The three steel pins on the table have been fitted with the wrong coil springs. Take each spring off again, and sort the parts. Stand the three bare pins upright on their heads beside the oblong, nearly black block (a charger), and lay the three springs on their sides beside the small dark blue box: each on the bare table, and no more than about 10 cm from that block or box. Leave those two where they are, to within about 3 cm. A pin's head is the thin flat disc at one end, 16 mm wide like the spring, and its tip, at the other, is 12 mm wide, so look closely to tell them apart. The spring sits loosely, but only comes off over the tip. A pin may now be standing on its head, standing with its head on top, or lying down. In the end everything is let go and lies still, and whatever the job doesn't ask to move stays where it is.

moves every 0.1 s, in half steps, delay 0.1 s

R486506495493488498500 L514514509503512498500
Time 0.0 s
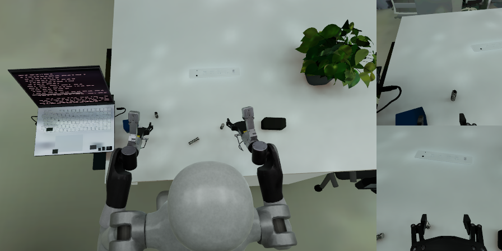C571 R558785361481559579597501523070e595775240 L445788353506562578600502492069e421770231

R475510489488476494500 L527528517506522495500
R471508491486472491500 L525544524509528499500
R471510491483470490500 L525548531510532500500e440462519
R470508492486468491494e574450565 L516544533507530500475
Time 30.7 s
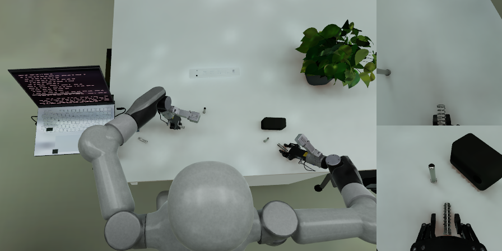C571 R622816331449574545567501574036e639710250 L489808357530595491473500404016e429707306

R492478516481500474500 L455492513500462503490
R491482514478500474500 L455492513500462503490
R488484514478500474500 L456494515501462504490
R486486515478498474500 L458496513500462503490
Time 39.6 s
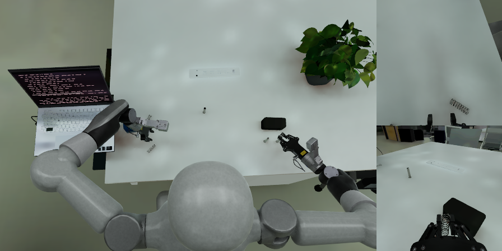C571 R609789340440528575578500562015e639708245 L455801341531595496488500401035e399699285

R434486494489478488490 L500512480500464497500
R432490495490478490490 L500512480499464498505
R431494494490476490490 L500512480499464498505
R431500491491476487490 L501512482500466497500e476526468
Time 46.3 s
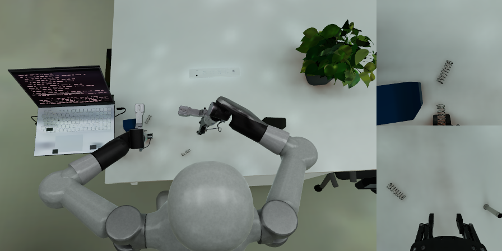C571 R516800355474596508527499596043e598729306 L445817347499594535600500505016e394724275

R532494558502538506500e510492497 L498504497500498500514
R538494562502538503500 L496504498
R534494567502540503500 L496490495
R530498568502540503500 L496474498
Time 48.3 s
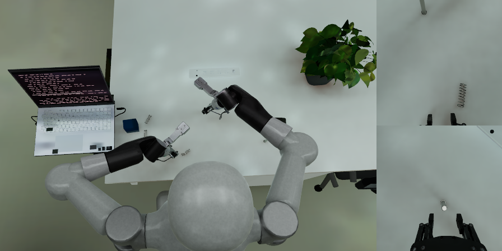C571 R525800379477594525573500568043e595723308 L484810326525594524570500428036e399724281

R508494507 L521502492501514502500
L518502497501512502500
L516504495500510500500
Re496470505 L516504498500508500500
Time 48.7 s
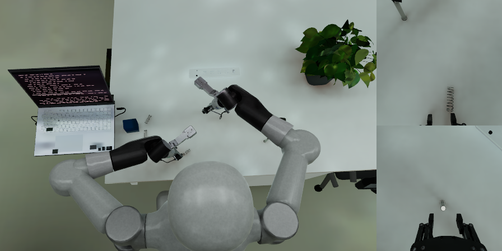C571 R525800380477594525573499568043e595719309 L490810323527594521561500421036e402725285

Re495466506 L513504498500508500500
R502496503 L512502499500508500500e510484517
L510502497501508502500e510482517
L511500502503508500500
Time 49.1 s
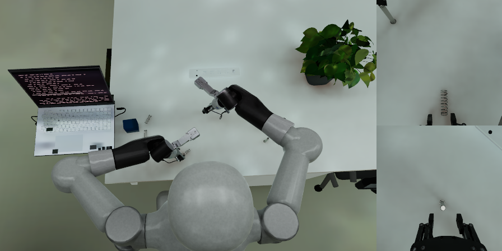C571 R525799380477594526573499568043e595715310 L492811322528594519556500417036e403724287

L510502500
Re495478504 L502502503
Re495480504
hold
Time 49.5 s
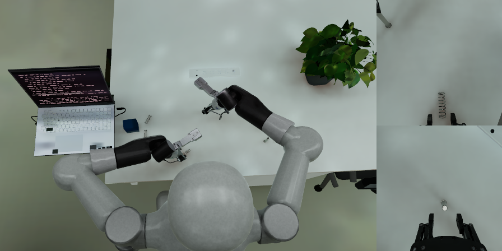C571 R525800379477594525573500568043e595714310 L493811322529594518554500416036e404723288

hold
hold
hold
hold
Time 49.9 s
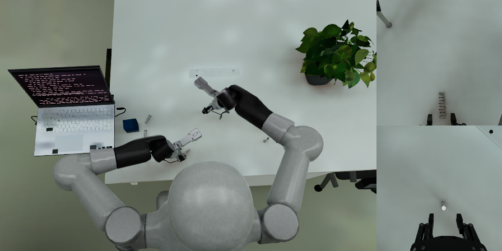C571 R525800380477594525573499568043e595713310 L493811322529594519554500416036e404723288

hold
hold
hold
hold
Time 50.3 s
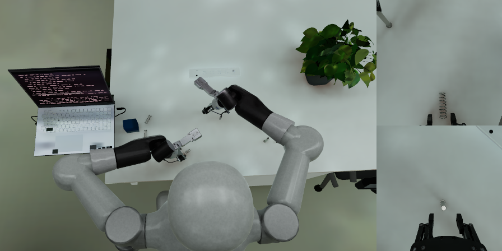C571 R525800380477594525573499568043e594713311 L493811322529594519554500416036e405723288

R494522505 L512512503
R485542511 L524522510
R487554509 L522530503
R490552510 L516530501
R495532506 L508522497498498501500
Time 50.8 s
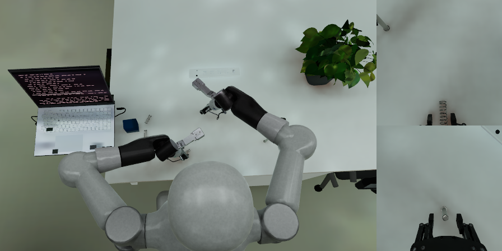C571 R522807382477594526573500568043e590716312 L497815325529594519554501416036e408725291

R497522502 L505516496
R498520507 L505516496
R501518502500500500460 L502512496497500500464
R502508499500500500460 L501506494497500500464
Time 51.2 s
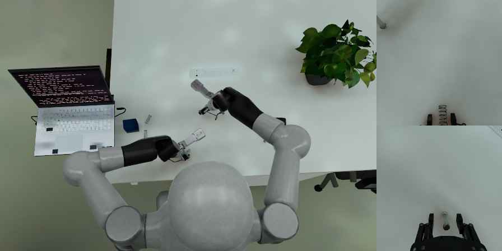C571 R521811383477594526573500568037e587719312 L498818325529594519555500416029e410727291

R503504500499500498470 L498502497500500500478
R504502499499502498490 L499502496500500500485
R504502499500502500490 L499502496500500500485
R504502499500500500490 L499502496500500500485
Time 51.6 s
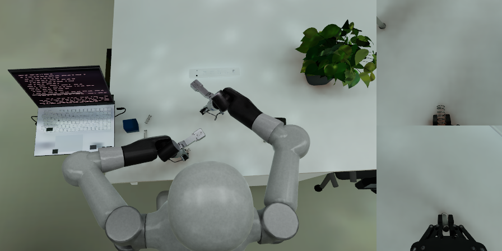C571 R521812383477594525573500568011e586719313 L498819325529594519555500416016e410727291

R504502502
hold
hold
hold
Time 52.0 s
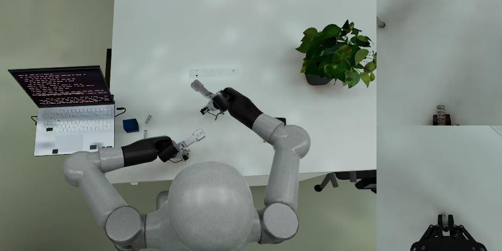C571 R521812383476594526573500568011e587719312 L498819324529594519555500416016e410727291

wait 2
R502490499 L500488500
R502476499 L500476500
R498462501 L501462504
R496454505 L503456508e495470506
R496468505 L503470508e498476507
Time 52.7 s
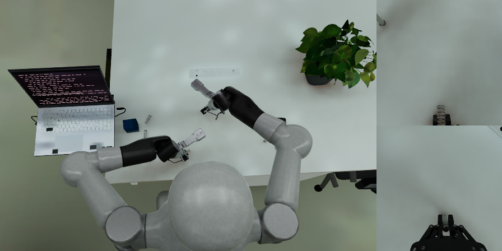C571 R522808382477594525573500568011e588717312 L498814323528594518555500417016e409726291

R498484507e500484503 L501488509
R498492504e497486502 L500496503
R498492504 L501496504
R495492504 L501496504
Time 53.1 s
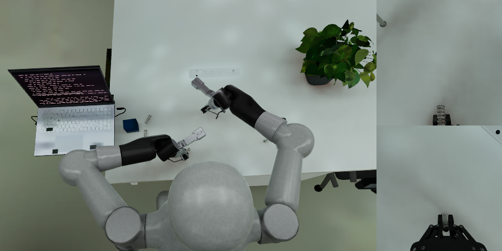C571 R522806382477594525573499568011e588715313 L498812324528594519555500416016e409723292

R494492502 L501496504
R496494501 L501498502
R496496501
hold
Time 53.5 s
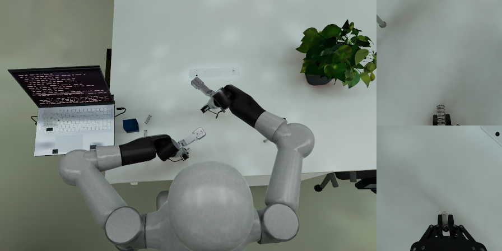C571 R522805382477594525573500568011e588714312 L498812324528594519555500416016e408723292

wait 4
R523490501500504500490 L484486505498498501490
R544480503500508500490 L464472509498496501490
R565478504500510500490 L447466516500490503490
R570482504500510500490 L442470515498486504490
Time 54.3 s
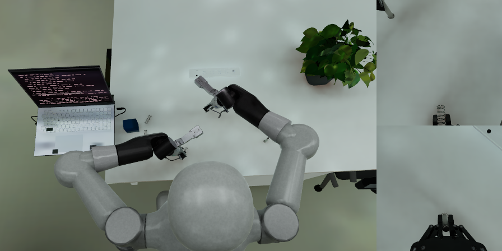C571 R527803383477594526575500566011e592713311 L493809325527594519557500418016e405721290

R574488503499510498490 L439474518498486504490
R574490503499510498490 L436476517500486503490
R574496500500510500490 L435478516498486504490
R576498499500510500490 L436482514498486504490e473466473
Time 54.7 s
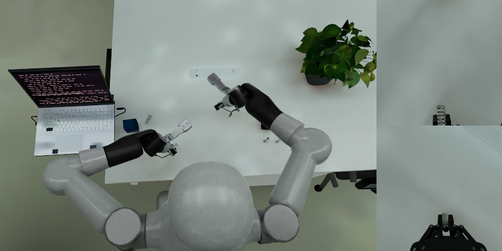C571 R541800384479594528580500560011e601711307 L481804328523595520565500424016e399716284

R577500501499510498490 L436484517498486504490e476466473
R574500503499510498490 L432488515498486504490
R574502500500510500490 L430492516497486502490
R576504499500512500490 L427496516495486504490
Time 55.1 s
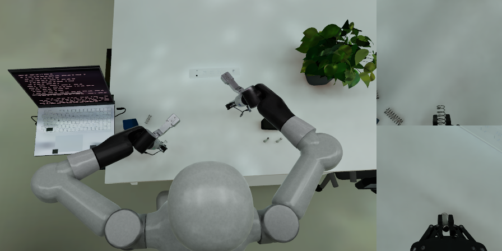C571 R557800384481594529584500554011e609710303 L466800331519596519573499431016e393711277

R576506502500512500490 L427500516496486505490
R573506501500510500490 L429504515498486504490
R576508502499510498490 L431508514495484504490
R576508502499510498490 L429512515495484504490e492484486
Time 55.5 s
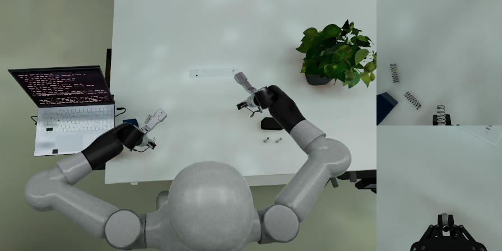C571 R569800385483594530587500549011e614710299 L454801333515597519578500438016e390709273

R576510502500512500490 L433520514496486505490e495486489
R576512502500512500490 L433526517496486505490
R576516499499510498490 L444538511497486502490
R576518499499510498490 L450548507497484502490
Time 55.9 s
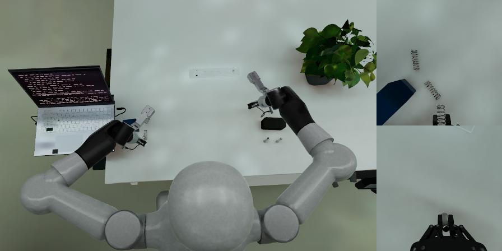C571 R585802386486594532591500542011e618710295 L440806337511598518585500447016e389708271

R574520500499512498490 L466550498494488502490
R568522498499512498490 L480542497494492502490
R545516497498506501490 L493528498
R536518496498504501490 L496520498498496501490
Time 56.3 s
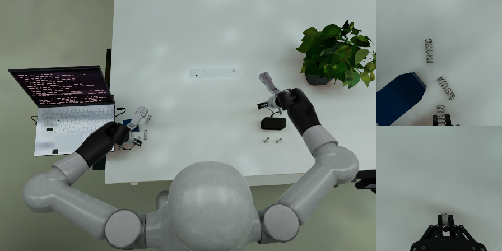C571 R596805386488594533593500536011e619711294 L436813338509598516588500452016e390710272

R536518498499506498490 L496516498e505494511
R535520494499506498490 L496516495e505492511
R524514495 L496508501
R519514496 L498506501
